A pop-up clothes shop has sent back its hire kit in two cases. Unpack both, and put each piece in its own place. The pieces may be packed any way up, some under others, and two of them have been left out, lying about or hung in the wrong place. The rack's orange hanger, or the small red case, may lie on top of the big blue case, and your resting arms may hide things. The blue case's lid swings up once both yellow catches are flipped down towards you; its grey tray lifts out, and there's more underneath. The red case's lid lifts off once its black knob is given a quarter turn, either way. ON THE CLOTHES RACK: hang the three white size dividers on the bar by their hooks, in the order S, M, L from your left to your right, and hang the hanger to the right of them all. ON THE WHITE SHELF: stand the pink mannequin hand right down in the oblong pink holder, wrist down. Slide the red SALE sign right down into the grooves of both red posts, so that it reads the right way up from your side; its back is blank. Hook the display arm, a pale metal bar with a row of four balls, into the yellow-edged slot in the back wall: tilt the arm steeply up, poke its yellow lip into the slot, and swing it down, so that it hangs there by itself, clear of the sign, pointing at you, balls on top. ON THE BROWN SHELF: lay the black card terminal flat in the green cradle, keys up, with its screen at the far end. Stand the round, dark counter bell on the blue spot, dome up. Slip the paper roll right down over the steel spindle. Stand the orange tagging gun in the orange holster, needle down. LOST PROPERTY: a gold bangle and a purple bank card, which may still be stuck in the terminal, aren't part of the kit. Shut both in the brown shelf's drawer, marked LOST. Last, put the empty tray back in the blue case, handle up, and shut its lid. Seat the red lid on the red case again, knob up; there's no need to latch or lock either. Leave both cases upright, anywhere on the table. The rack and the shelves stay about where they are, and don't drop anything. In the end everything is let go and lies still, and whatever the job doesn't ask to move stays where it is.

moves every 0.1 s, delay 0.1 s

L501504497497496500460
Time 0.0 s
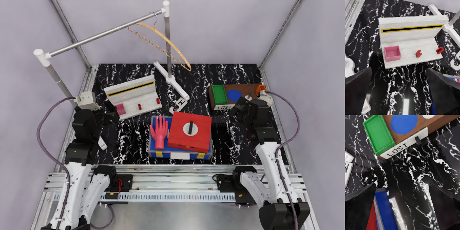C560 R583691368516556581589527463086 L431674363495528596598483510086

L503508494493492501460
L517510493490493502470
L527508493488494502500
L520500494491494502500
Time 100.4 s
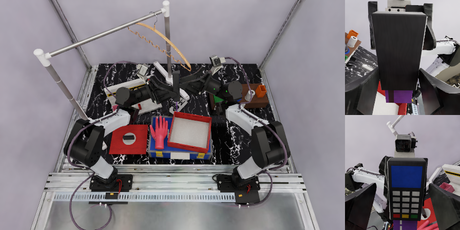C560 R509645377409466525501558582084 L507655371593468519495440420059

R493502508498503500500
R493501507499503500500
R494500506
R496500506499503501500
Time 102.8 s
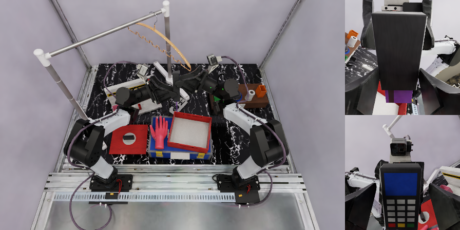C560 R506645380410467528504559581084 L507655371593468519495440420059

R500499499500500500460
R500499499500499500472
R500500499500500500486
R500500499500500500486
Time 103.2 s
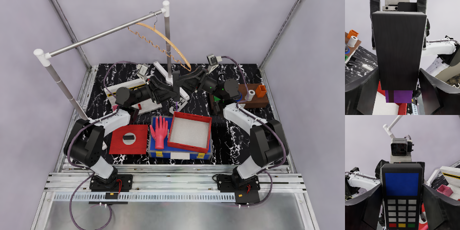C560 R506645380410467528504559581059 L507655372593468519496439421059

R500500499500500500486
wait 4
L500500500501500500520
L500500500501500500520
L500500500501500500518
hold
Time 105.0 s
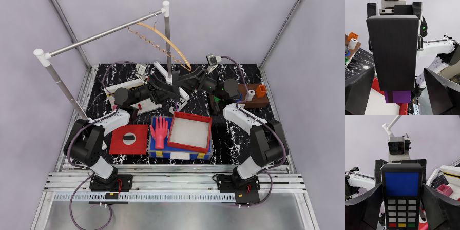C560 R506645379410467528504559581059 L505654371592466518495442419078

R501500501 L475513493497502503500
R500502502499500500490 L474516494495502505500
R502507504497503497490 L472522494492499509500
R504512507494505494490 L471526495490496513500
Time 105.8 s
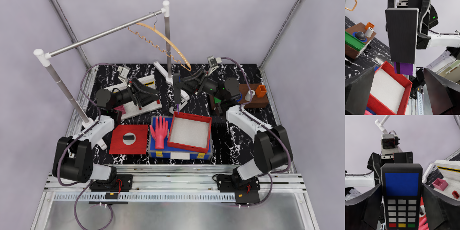C560 R507647378409478536515561577059 L486657369593482531514441421078

R520535519485521479490 L473537493488492519500
R521537520484522478490 L472537492487492518500
R523537520485521477490 L472532492489492518500
R525532518486519476490 L472524492491492517500
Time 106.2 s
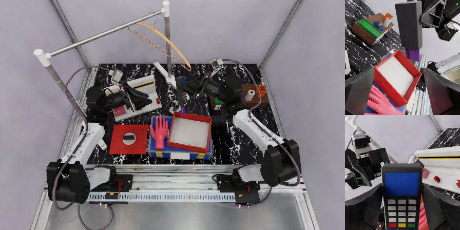C560 R513657382416500554541566564059 L477663368591498542533440427078

R528527518488517476490 L474513493495493515500
R531525518489515476490 L476509494498493513500
R535526521488513477490 L482507496498495510500
R538529524488511477490 L487504498499496507500
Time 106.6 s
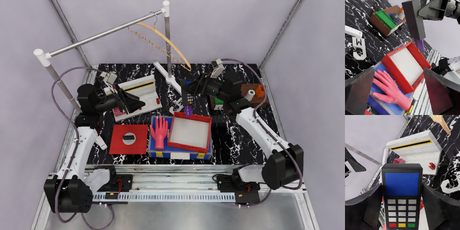C560 R519664386426521564561562550059 L470663366587508549545445430078

R528523519490507483490 L493503500499498504500
R526529521489505483490 L497501501
R526531520488503483490 L499500501
R525525521489503485490 L499498501
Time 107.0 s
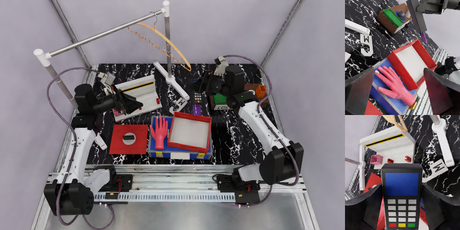C560 R528671392438539568575554538059 L468664366585512552550447431078

R529525524489503485490 L500497501
R530526523489503484490 L500498501
R528525522489502485490
R530527522489503484490
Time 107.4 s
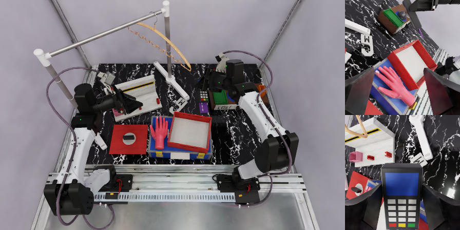C560 R538678400449556566585544528059 L468664366585512552550448431078

R531528521488503484490
R529526520488503485490
R531527521488503485490
R533530520487504484490
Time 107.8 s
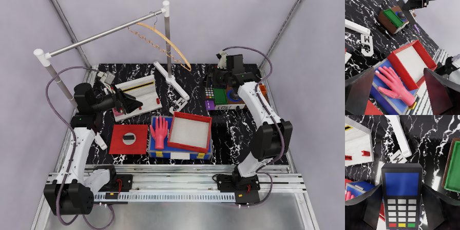C560 R546686407461568562592533521059 L468663366585513552550447431078

R531528517487503485490
R533530517486504484490
R535531516485504483490
R533528515486504484490
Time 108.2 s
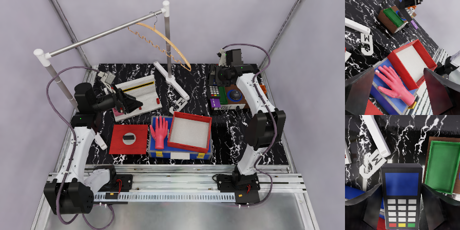C560 R555693414475579556597521514059 L468664366585513552550447432078

R535530516485504484490
R534529514485504484490
R532527513486503486490
R526527509489503489490
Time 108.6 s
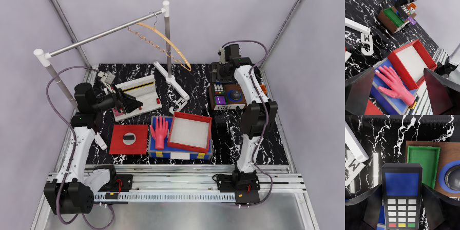C560 R563700422489586550599508508059 L468664366585513552550447432078

R520526504491502492490
R515523503493501494490
R511519505495501496490
R509516506496500497490
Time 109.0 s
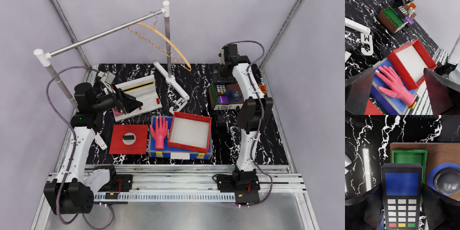C560 R567705423496589546600502506059 L468664366585513552550447432078

R508513505496500497490
R507511504497500498490
R506512502497500499490
R505514500496500500490
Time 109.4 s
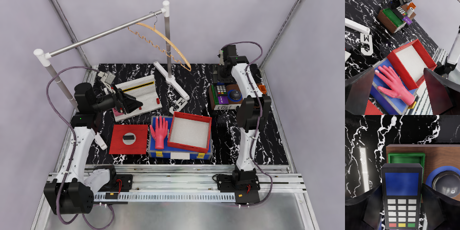C560 R568707424498589545600500506059 L468664366585513551550447431078

R505517499496500500490
R505518498495500500490
R504518498495500500490
R504516497495500500490
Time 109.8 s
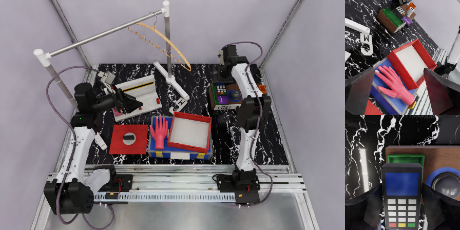C560 R568708425498589546600500505059 L468664366585513551550447431078

R504516497495500500490
R504516497495500500490
R504516496495500500490
R503515496495500500490
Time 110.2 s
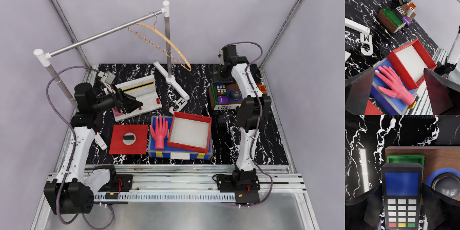C560 R569708425498589546600500505059 L468664366585513551550447431078

R502512496496500500490
R500506497
R499501497
R499498498
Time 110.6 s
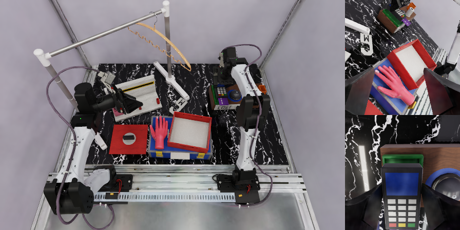C560 R570712425498590543600500505059 L468664366585513551550447431078

R499498498
R499498498
R499498498
R499498499
R500498499
R499498500
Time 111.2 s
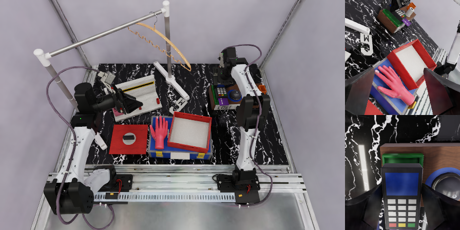C560 R570712424498591542600500505059 L468664366585513551550447431078

R499497500
R499497500
R499497500
R499497501
R500497501
R500497501
R500497501
R499497501
R500498501
R500501501500500500490
R500504501
R500505501499499500490
R500508501
R500510501498499500490
R500510501
R500510501
R500510501
R500510501
R500510501
R500508501
R500504501
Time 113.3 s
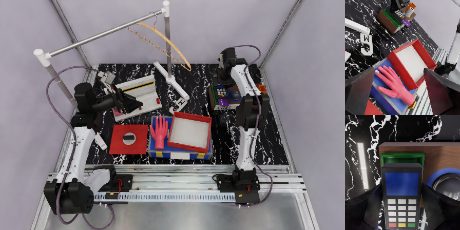C560 R570715424498592540600499506059 L468664366585513551550447431078

hold
R500498502
R500498502
R500498501
R500498501
R500498502
R501498501
R500498501
R500498501
R500498501
R500498501
R500498501
R500498501
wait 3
R500501501
R501503501
R501505501
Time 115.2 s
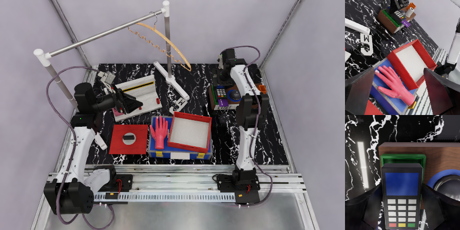C560 R570715424498592540600500506059 L468664366585513551550447431078

R501507500
R500510499
R500512497
R500512495
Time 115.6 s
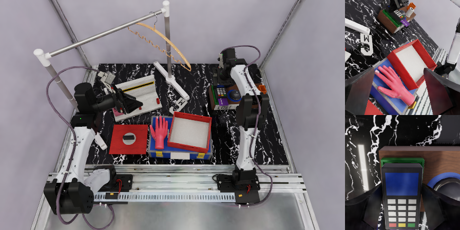C560 R570715426498591542600500506059 L468664366585513551550447431078

R500512494497501500490
R500511495
R500510497498501500490
R500511496499500500490
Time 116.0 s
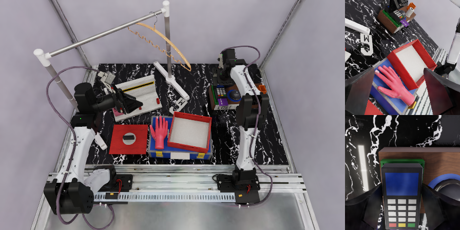C560 R570716426498590543600500506059 L468664366585513551550447431078

R500512496500500500490
R500512494501500500490
R500509494502501500490
R501509494502501500490
